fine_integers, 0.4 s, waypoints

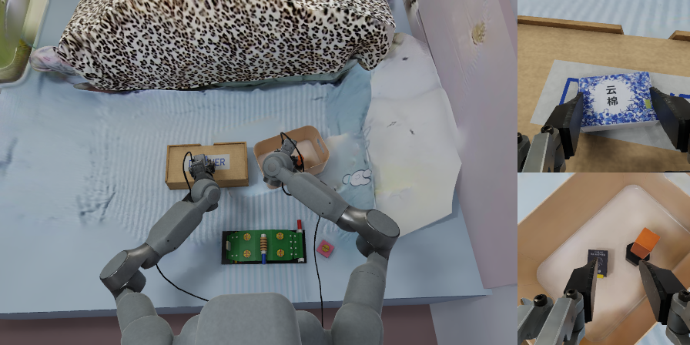R 679 -150 158, 50 -22 -84, -44 -90 -3, 38. L 690 204 103, 69 18 -70, 25 -97 0, 54. Camera 55 -22 1418, 40 -1 -91, -3 -100 -1
67923,-15028,15833,28425,-6701,8512,3829,68984,20440,10310,-27820,-3547,-11761,5390

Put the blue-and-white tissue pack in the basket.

62372,-16721,16174,30493,-5457,7216,3626,68962,20408,10557,-27820,-3547,-11795,1364
